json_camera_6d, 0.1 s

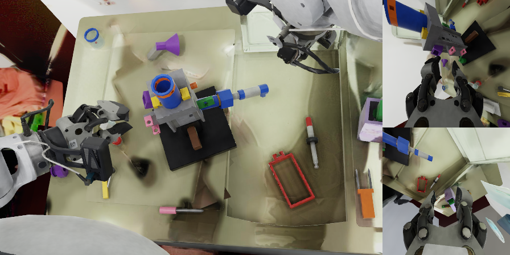R 185 -129 686, 19 17 97, 68 -73 -1, 47. L -123 -16 755, 82 -36 44, 6 83 56, 24. Camera 847, -23 -33 -92
{"right": {"position": [0.185, -0.129, 0.686], "rotation": [-0.704, -0.663, 0.254, 0.684, -0.729, -0.006], "gripper": 0.047}, "left": {"position": [-0.123, -0.016, 0.755], "rotation": [0.567, 0.431, -0.702, 0.063, 0.827, 0.558], "gripper": 0.024}}

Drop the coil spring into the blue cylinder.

{"right": {"position": [0.206, -0.129, 0.691], "rotation": [-0.702, -0.668, 0.249, 0.686, -0.728, -0.019], "gripper": 0.046}, "left": {"position": [-0.123, -0.016, 0.755], "rotation": [0.566, 0.431, -0.703, 0.063, 0.827, 0.558], "gripper": 0.025}}
